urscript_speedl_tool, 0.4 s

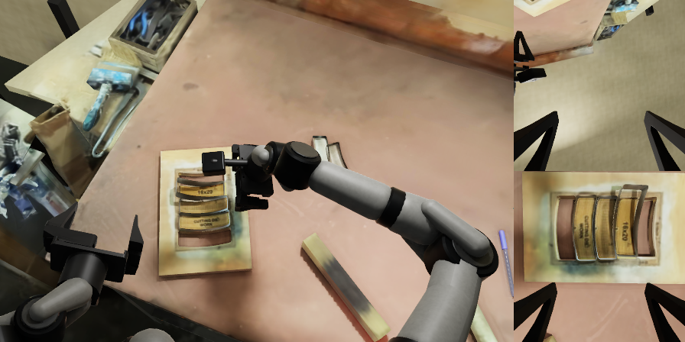R -32 876 390, -41 91 -4, -9 1 100, 89. L -231 673 251, 3 36 93, -96 -26 13, 89. Camera 999, 1 90 44, 100 -1 0

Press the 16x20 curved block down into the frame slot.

speedl(in_tool([-0.017, -0.010, -0.009, 0.00, 0.04, 0.01]), a=5) # right
rq_move(0) # right
speedl(in_tool([0.000, 0.000, 0.000, 0.00, 0.00, 0.00]), a=5) # left
rq_move(3) # left
